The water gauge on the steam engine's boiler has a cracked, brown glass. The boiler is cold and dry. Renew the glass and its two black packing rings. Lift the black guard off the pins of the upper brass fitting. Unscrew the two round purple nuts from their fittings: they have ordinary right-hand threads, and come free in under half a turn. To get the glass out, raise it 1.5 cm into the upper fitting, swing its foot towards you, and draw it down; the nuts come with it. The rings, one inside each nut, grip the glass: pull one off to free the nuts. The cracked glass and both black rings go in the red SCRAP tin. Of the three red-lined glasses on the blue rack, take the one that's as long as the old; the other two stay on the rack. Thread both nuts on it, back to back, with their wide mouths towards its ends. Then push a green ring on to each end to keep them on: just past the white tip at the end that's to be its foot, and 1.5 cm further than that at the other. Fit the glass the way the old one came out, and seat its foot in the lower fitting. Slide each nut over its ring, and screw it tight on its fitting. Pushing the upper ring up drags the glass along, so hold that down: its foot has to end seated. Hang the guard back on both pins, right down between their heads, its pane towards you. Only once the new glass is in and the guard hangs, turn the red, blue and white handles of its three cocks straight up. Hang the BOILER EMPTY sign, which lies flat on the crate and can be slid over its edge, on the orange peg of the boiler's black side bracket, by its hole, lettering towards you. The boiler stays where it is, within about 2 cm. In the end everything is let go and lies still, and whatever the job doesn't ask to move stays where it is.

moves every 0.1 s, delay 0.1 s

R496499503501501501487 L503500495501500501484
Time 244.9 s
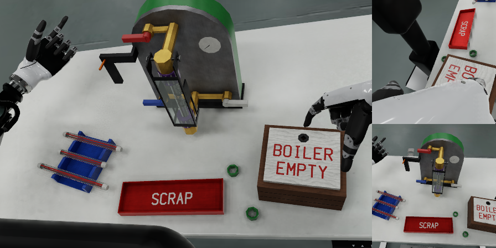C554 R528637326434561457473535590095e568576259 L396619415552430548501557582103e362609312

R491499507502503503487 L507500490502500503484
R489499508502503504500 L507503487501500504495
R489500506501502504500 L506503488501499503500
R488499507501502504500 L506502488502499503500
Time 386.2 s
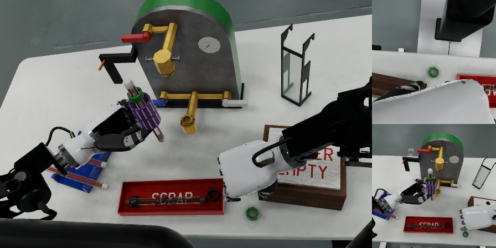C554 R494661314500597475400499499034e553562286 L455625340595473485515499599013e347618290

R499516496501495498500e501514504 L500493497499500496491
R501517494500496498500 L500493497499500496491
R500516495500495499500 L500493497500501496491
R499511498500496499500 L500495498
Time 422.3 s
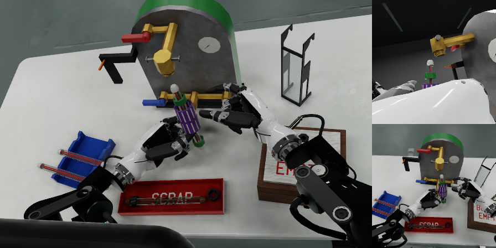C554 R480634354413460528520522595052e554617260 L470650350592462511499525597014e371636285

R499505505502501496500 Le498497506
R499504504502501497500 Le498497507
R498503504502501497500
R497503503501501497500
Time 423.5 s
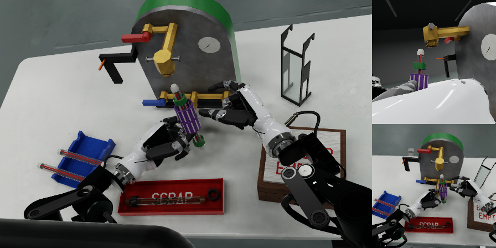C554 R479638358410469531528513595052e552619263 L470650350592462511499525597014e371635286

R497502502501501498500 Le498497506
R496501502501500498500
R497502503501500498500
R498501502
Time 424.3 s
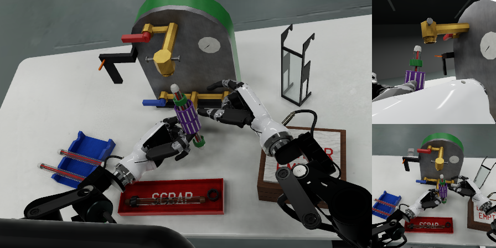C554 R479639360409472531530511595052e551619264 L470650350592462511499525597014e370634288

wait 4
L498500502500501502491
L496501503500501503491
L495500504500501503491
L495500504500501503491
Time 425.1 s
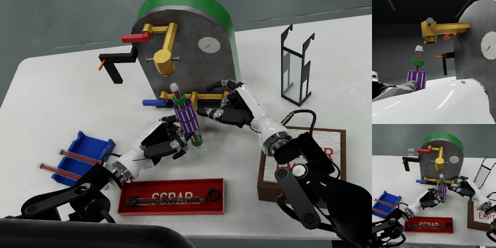C554 R478639360409472531529511595052e551619264 L468650351593465510499525597014e369633289

L495499504500501504491
L496499504500501503491
L495499505500501503491
L495500505500501504491
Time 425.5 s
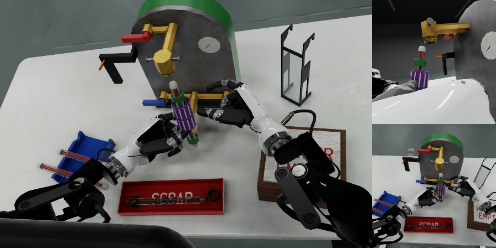C554 R478639360409472531529511595052e551619264 L467650352595469509499525597014e366631290

L495499504500501503491
L495499504500501503491
L495499505500501503491
L496498505500501503491
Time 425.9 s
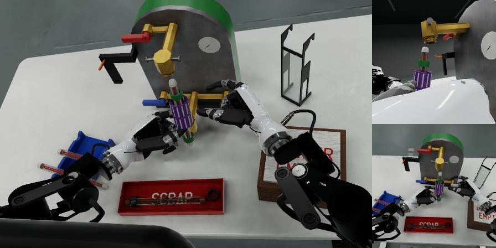C554 R478639360409472531529511595053e551619264 L465651354596474508499525597014e364629292

L496497505
L496496505
L497497505
L499496504
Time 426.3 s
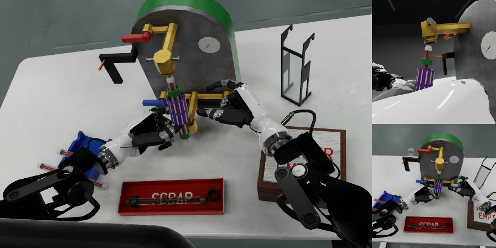C554 R478639360409472531529511595053e551619264 L463649356597475507499525597014e363628293

L499494503
L500494502
L500493502
L500493502
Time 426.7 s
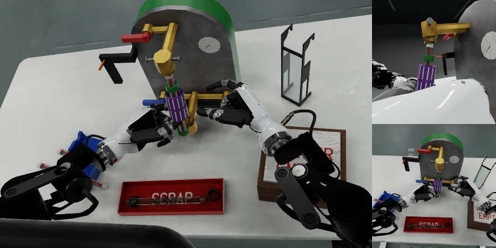C554 R478639360409472531529511595053e551619264 L463648357597476507499525597014e363627294

L500494502
L500494502
L500493502
L500494502
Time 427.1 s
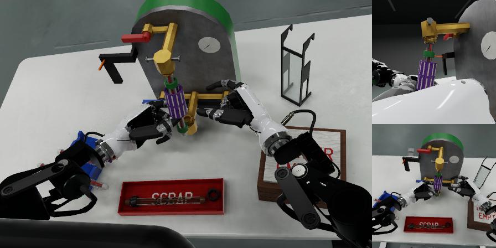C554 R478639360409472531529511595053e551619264 L463645358597476507499525597014e362627295

L500494502
L500493502
L500494501
L501497504503500500491
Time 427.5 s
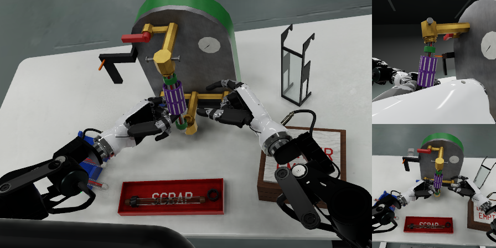C554 R478639360409472531529511595053e551619264 L463643358597475507499525597014e362626295

L501500506506500500491
L501500505505500499491
L501501505505500499491
L501501506507500499491
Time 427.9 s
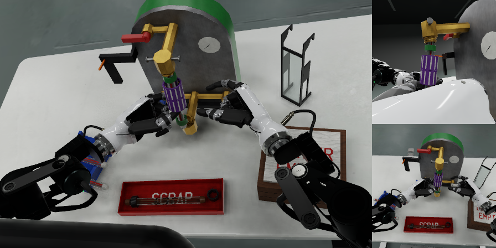C554 R478639360409472531529511595053e551619264 L463643360596474505499517599014e364627296

L502501504505500499491
L502501504505500499491
L502501506507500499491
L502501504505500499491
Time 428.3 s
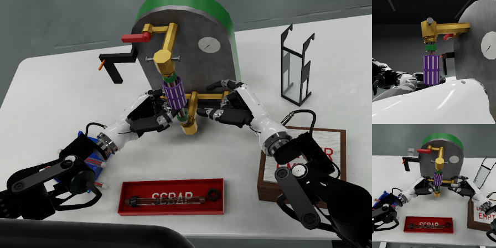C554 R478639360409472531529511595053e551619264 L463643363596472503499507600014e366627296

L502500502503500499491
L502500502504500500491
L502501502
L501502500
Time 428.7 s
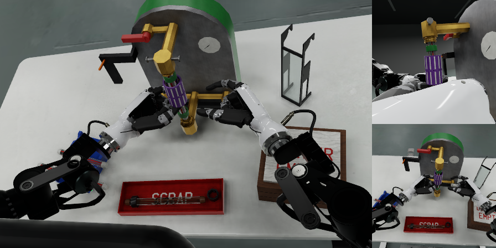C554 R478639360409472531529511595053e551619264 L464644364596472502499503600014e368628297

L501504499
L501506499
L501506499
L501506499
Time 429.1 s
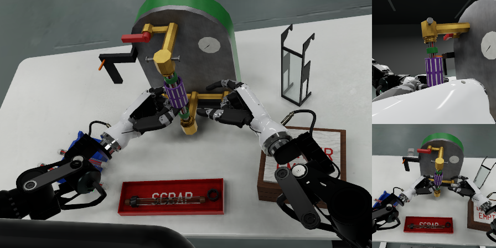C554 R478639360409472531529511595053e551619264 L464645364596472502499502600014e369628297

L501505499
L501503499
L500502499
hold
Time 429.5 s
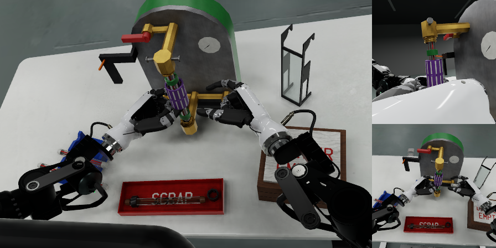C554 R478639360409472531529511595053e551619264 L464646364596472502499503600014e369629297

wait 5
R494499502500501500500
R489498503499502501500 L500501500
R487496503
R489496503500501502500 L500501500
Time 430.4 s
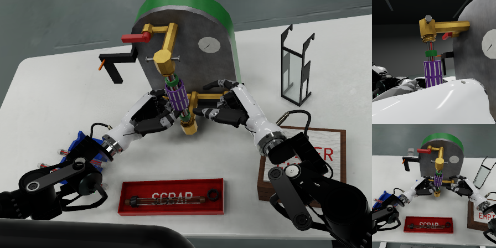C554 R475639361410472533531512594053e549620265 L464647364596472502499503600014e369629297

R490496503
R490497502499501501500 L500501500
R491497502
R492497502 L500501499
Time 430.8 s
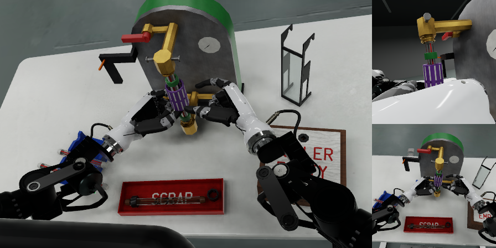C554 R472638362411471535532513594053e547622267 L464647364596472502499503600014e369629297

R493497502500501501500
R494498502 L500501500
R495498501
R496498501
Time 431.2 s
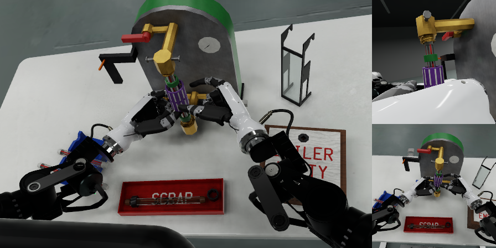C554 R469637363411470535533514593053e546623268 L464647364596472502499503600014e370629297

R496498502 L500501500
R496498501
R496498502
R496498501 L500501500
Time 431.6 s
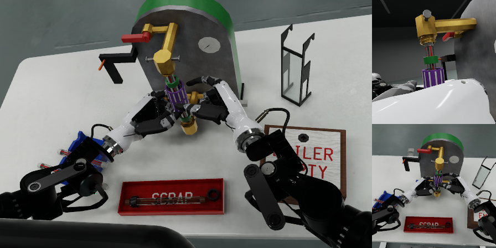C554 R468637363411471536533514593053e545623269 L464647364596472502499503600014e370629297

R497498501e495505498 L500502500
R498499501e496505497
R497501500
R497500500
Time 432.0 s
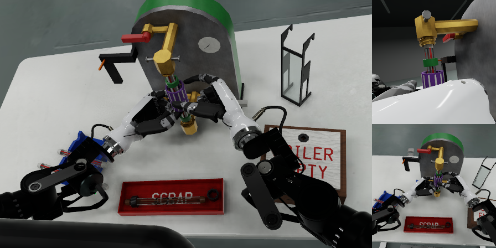C554 R467636364411470535533513593053e543624269 L464647364596471502499502600014e370629297

R497499501
R497498501
R496498501
R496499501
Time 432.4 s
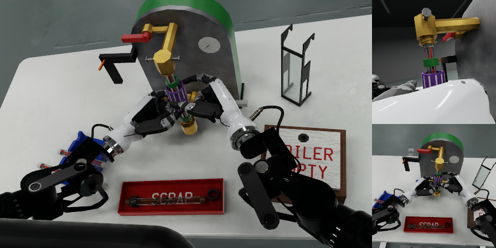C554 R465636364411471536533514593053e543624270 L464647364596471502499502600014e370629297

R497499502
hold
hold
R500499500500500501467
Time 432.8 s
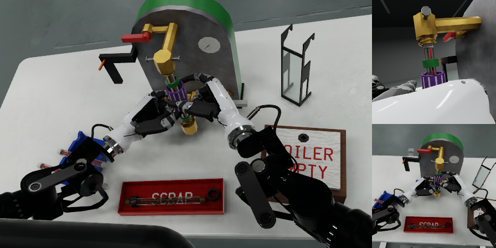C554 R465636364411470535533514593053e542625270 L464647364596471502499502600014e370629297

R500500500500500501467
R500500500500500500487
R501500500500500500490
R501500500500500500490
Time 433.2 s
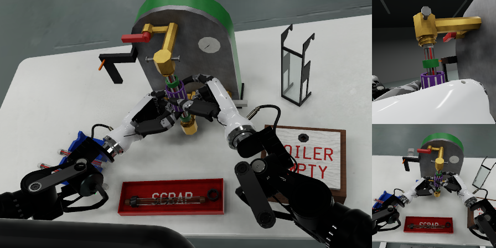C554 R465636364411470535533514594037e542624271 L464647364596471502499502600014e370629297

R501500500500500500490
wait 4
R499496500502498498490 L500501500
R498493499503497495490
R499490500503496496490
R499490500502496498490
R499493500501497499490
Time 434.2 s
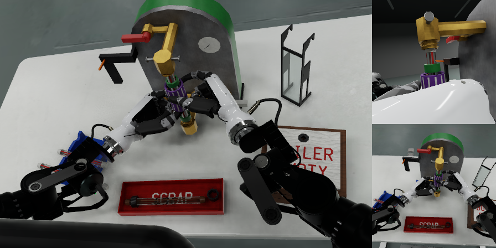C554 R464633364409473530529510595037e544622271 L464647364596471501499502600014e370629297

R500493500498497504490
R500493501496496508490
R500495501497497506490
R499497500501498499490
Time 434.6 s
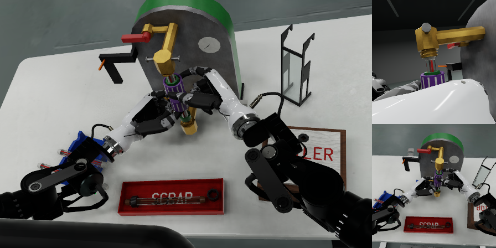C554 R465631364409468527523515596037e545621272 L464647364596471501499502600014e370629297

R499495500503497495490
R499494500503497495490
R499495500505497493490
R498496499506497491490
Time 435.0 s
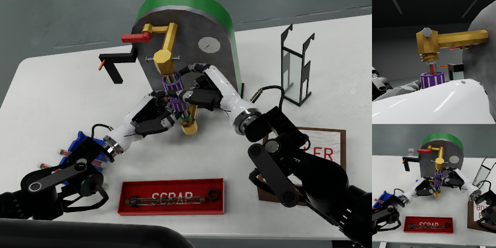C554 R465629364406473523521509597036e546619273 L464647364596471501499502600014e370629297

R498496499505497492490
R498495499502497497490
R498493500500496501490
R499494500499496502490
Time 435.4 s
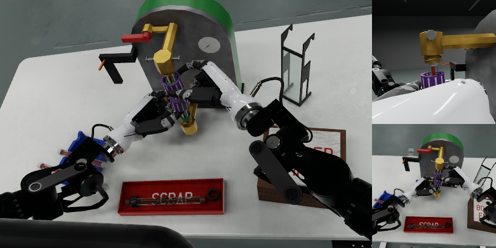C554 R464628364404478518517506598036e548617275 L464647364596471501499502600014e370629297

R500495500498497503490
R500495500497497505490
R500496501498497505490
R499495501500497502490
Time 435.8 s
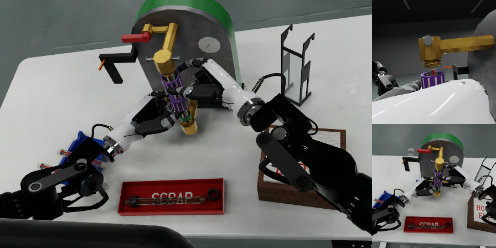C554 R465627364405473515513510599036e548616275 L464647364596471501499502600014e370629297

R498494501501497500490
R499494501501497499490
R499495500
R499496500
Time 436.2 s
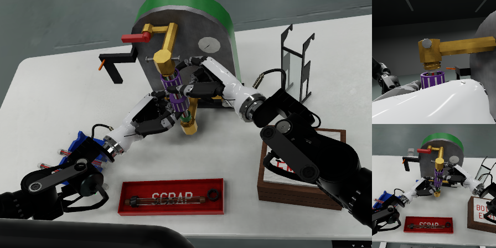C554 R464626364404474512509510599036e548616276 L464647364596471501499502600014e370629297

R499497500
R499497500
R499497500
R499498500
hold
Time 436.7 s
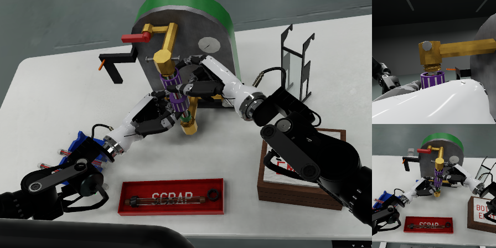C554 R464626364404474511509510599036e548615276 L464647364596471501499502600014e370629297

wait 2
R500496499500505500490
R500492498500510500490
R501495499500511501490
R502498501500510501490
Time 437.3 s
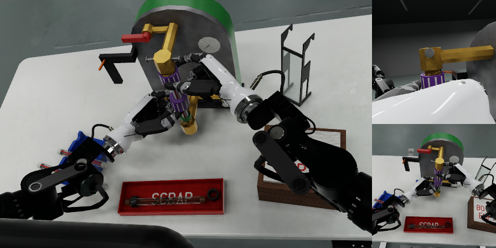C554 R465624364406474522520510597036e548616275 L464647364596471501499502600014e370629297

R501499501500506500490
R500498501501506500490
R499498502501509500490
R499500502500507500490
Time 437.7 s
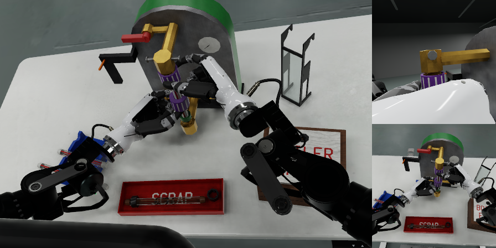C554 R464623365409474532530509595036e547618274 L464647364596471501499503600014e370629297

R498501500499507501490
R498500499499509500490
R498500498499507500490e486517491
R499500498500507501490e484520488
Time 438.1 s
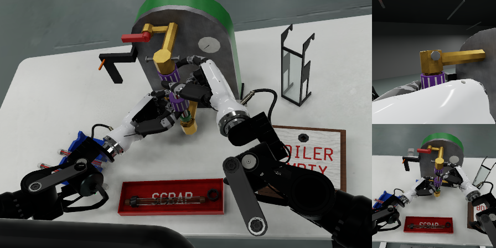C554 R464623365412475541540509591036e544621273 L464647364596471502499502600014e370629297

R500500497500510502490
R500499498500506501490
R500498500500506501490e485514492
R500498501500510500490e478518491
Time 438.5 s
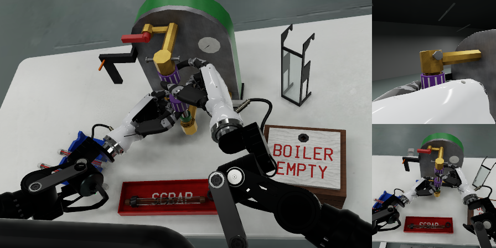C554 R465623364417475550550508586036e540626271 L464647364596472501499502600014e370629297

R499498500500499502490
R498497500500487502490
R500498500501482500490e514493496
R500498500502482499490e513491500
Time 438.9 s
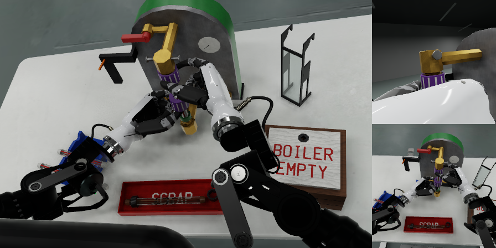C554 R464623364413474541539511591036e539627269 L464647364596471502499502600014e370629297

R500498500502482500490
R501498500501482499490
R501498500501482499490
R500498500501482499490
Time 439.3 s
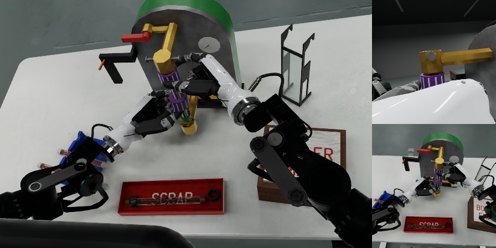C554 R464623364405473516514510598036e544622272 L464647364596472501499502600014e370629297

R500497501501482499490
R500497501501482500490
R500497501501482500490
R500497501500482500490
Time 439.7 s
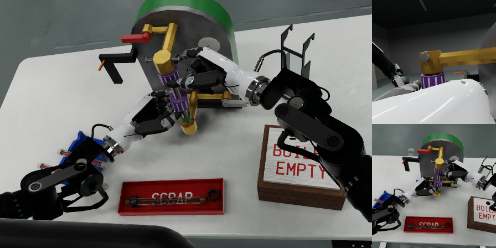C554 R464622364404473491488510599036e543616281 L464648364596472501499502600014e370629297

R500497501500482500490
R499497502501482500490
R499497502500489500490
R498497503500497500490
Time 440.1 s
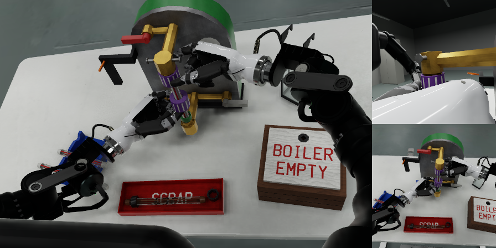C554 R465622364408474469466510593036e539611290 L464647363596471501500502600014e370629297

R499498501
R499498500
R499498500
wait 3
R499498500500500501527
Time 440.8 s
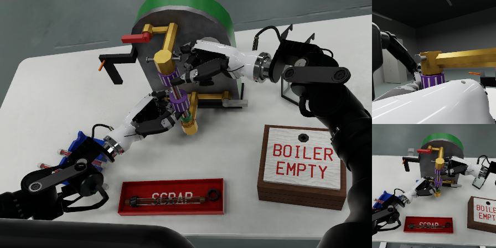C554 R464622364408474469466510593036e538610292 L464647363596472501500502600014e370629297

R499498500500500501527
R499499500500500501514
R500502501
R500503501
